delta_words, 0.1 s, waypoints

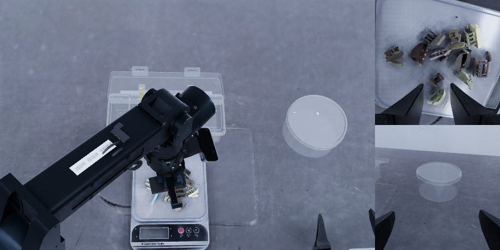R 308 781 225, -7 22 97, 100 -4 8, 88. L -15 825 314, -3 100 -2, 24 -1 -97, 26. Camera 892, 4 89 46, 100 -4 0

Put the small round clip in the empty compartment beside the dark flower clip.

L right 1 down 4 tipaway 0 close 1
